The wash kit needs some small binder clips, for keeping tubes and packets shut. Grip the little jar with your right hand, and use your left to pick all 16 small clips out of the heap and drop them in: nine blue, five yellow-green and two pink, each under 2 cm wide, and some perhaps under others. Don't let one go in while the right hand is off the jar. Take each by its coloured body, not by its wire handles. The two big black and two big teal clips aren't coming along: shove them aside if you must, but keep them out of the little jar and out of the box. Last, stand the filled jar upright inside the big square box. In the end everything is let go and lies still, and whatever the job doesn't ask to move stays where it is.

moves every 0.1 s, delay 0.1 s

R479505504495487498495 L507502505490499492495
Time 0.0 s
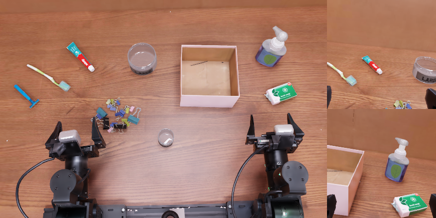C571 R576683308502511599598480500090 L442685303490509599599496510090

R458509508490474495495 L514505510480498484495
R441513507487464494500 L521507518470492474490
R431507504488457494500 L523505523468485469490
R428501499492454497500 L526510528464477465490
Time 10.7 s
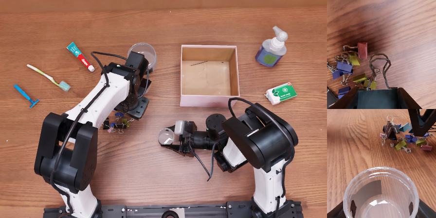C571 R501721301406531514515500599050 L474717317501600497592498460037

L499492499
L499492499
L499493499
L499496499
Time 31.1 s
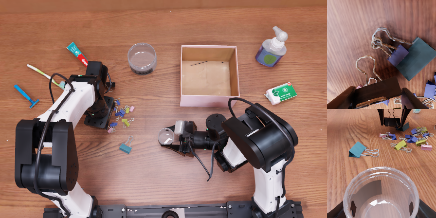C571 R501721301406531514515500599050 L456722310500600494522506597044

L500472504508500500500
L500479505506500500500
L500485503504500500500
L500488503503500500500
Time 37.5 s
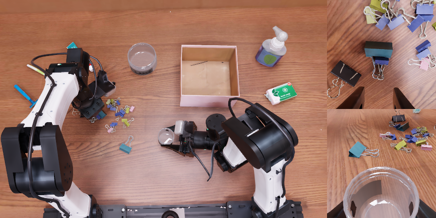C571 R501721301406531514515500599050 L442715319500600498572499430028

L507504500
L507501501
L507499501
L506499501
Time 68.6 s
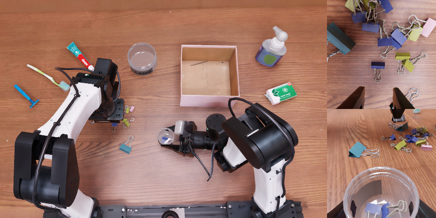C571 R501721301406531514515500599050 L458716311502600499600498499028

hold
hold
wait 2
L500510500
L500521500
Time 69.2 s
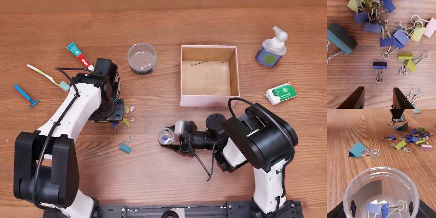C571 R501721301406531514515500599050 L458717312501600500600499499028

L500529498
L500532496497500500500
L500526496
L500519496
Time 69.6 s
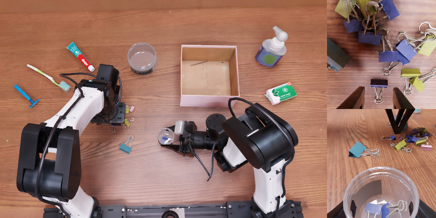C571 R501721301406531514515500599050 L458727311501600500600499499028

L500511498
L500507498
L501504499
L501503498
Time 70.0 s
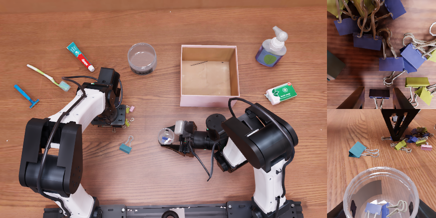C571 R501721301406531514515500599050 L458729311501600500600499499028

L501502499499500500495
L501502499499500500495
L501502499499500500490
L501502499499500500490
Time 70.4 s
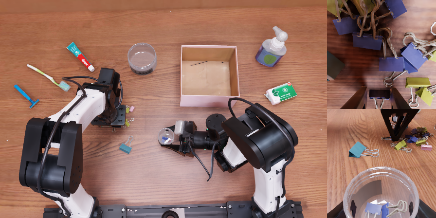C571 R501721301406531514515500599050 L458729311501600499600499499019

L501501500500500500491
L501501500500500500493
L501501500499500500495
L501501500500500500495
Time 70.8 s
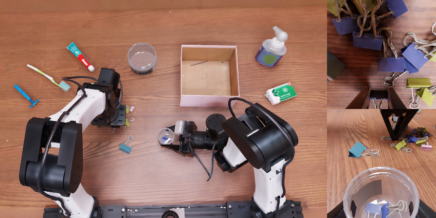C571 R501721301406531514515500599050 L458729311501600499600499499018

L501494506500500500505
L502487512
L503477513
L503468512
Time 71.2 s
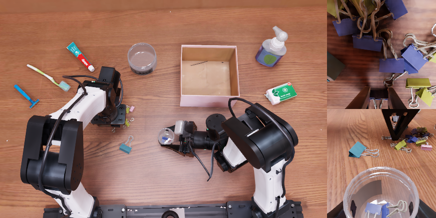C571 R501721301406531514515500599050 L458727312501600496600499499018

L505464506503500499500
L508460502505500499500
L510463502507499499500
L511469502508499498500
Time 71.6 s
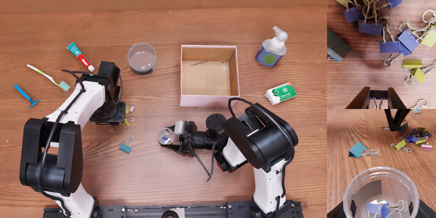C571 R501721301406531514515500599050 L459720310500600493600500498018

L507477503507499498500
L505483503505499499500
L504485503504499499500
L504486503504499499500
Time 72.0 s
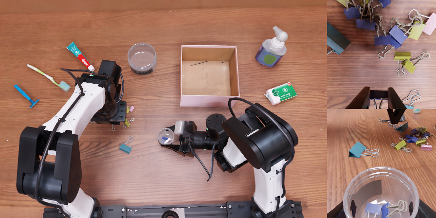C571 R501721301406531514515500599050 L459718310500600495600500498018

L504486504505499499500
L504486504505499499500
L503488503504499499500
L502493503
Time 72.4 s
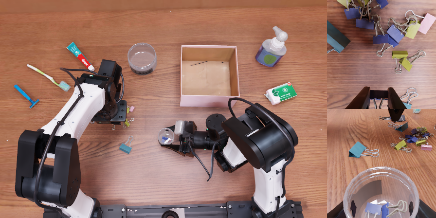C571 R501721301406531514515500599050 L460716310501600498600499499018

L502496503
L501498502
L501498502
hold
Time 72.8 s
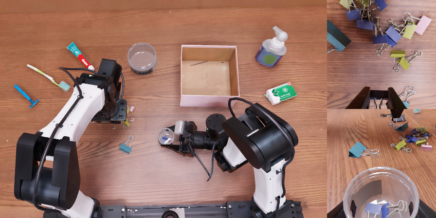C571 R501721301406531514515500599050 L460715310501600499600499499018

hold
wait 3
L510497497499500496500
L520493494499501492500
L537489490499501487500
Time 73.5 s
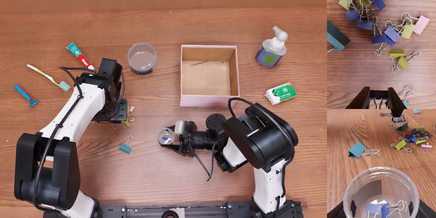C571 R501721301406531514515500599050 L462714310503600499600497499018

L550487487498501483500
L561487483497501480500
L567489481496500478500
L566493480495499478500
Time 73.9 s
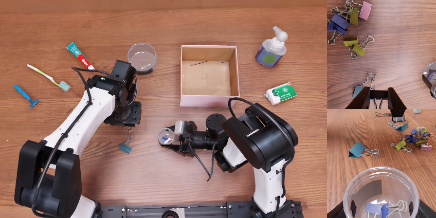C571 R501721301406531514515500599050 L483710305522598498597478494018

L564496481495498478500
L552503481493498481500
L540508481492498484500
L522514484492498490500
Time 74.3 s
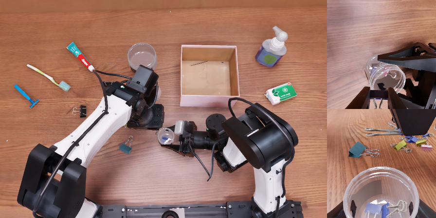C571 R501721301406531514515500599050 L499708303539592498592461493018

L510518487493499495500
L502517489494499498500
L500515491494500499500
L499514491495500500500
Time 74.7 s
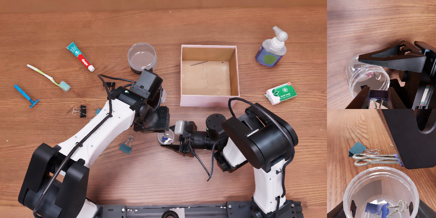C571 R501721301406531514515500599050 L502710301544590497590456495018

L499513492495500500500
L498513492495500501500
L498513492495500501500
L498512494496500501500
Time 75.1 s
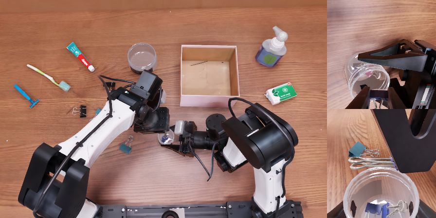C571 R501721301406531514515500599050 L502710300544590496590456496018

L499509496497500500500
L500505498
L500502500
hold
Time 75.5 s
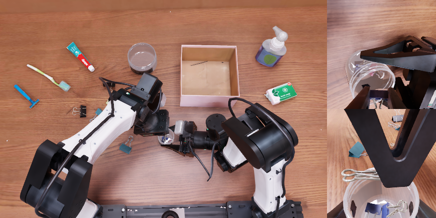C571 R501721301406531514515500599050 L502713299544590493590456497018

hold
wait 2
L499500500500500500514
L499500500500500501510
hold
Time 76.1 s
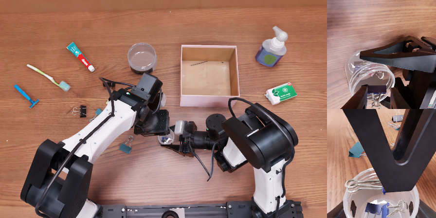C571 R501721301406531514515500599050 L502713299544590493590456497029

hold
hold
hold
hold
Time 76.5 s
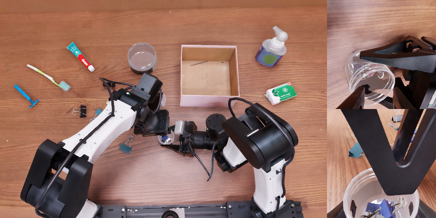C571 R501721301406531514515500599050 L502713299544590493590456497028

L488496507500499504500
L477492513501498509500
L460485528503498513500
L448480541507498515500
L436481548508499517500
